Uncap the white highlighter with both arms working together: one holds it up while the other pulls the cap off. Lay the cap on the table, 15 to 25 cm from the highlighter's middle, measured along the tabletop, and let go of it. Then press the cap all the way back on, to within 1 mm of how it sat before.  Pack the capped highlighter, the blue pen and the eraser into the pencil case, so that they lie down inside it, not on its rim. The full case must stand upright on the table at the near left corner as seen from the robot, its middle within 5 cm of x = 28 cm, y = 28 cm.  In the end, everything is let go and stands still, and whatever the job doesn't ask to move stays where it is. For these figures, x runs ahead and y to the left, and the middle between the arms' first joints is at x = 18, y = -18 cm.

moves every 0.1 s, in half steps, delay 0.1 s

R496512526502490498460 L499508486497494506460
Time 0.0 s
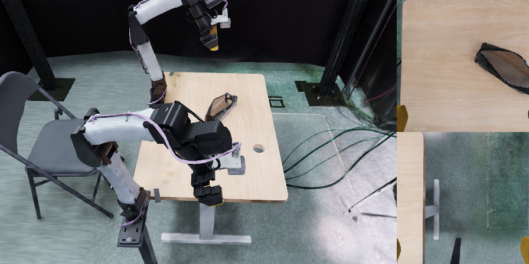C547 R515663354547588498496499400095 L520661532549587500498501400094

R493526555502482496460 L496516474493488513460
R489534579503474494460 L493522465490482517460
R494512561503480490475 L493518472491484515475
R497506556503482486485 L492518477491480515485
R498512562505480486500 L490518475492476517500
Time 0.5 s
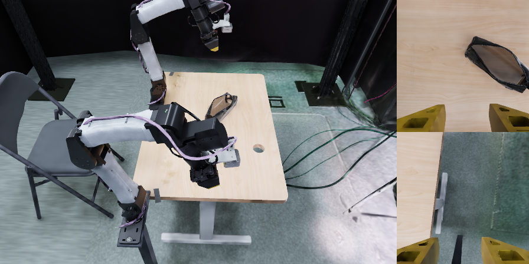C547 R513670363545589504509500400033 L519664527543590498502496400034

R493526581505474487500 L489520465492476519500
R495514559505482487500 L492516475493480515500
R497510556507482485500 L492512477493478515500
R496512563507482485500 L490514475493476515500
R487520580507476485500 L489518465492476519500
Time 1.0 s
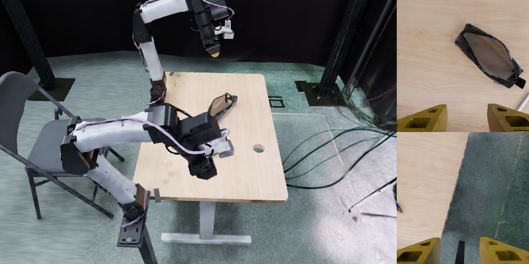C547 R510676376548587513524501403031 L518669520533594497514492401031

R491510559505482487500 L490512475493480515500
R493510553505486487500 L490512477493478515500
R491512559507484487500 L489512473491476515500
R483522574507478487500 L489514463492476517500
R489512553505484489500 L491512471493480515500
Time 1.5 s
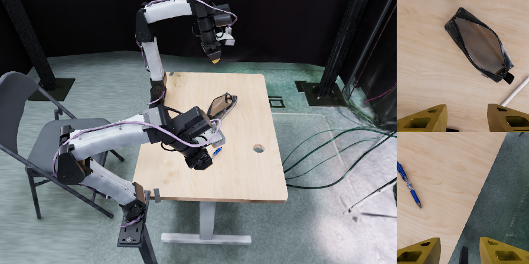C547 R506682390548585523541502409031 L517672514524597495525489404031

R493510553505486487500 L487512471491480515500
R491512559507484485500 L485512467490478517500
R483522574507478485500 L480516460488476519500
R491510553507486487500 L483514467492482517500
R495506553507488485500 L481516470492480519500
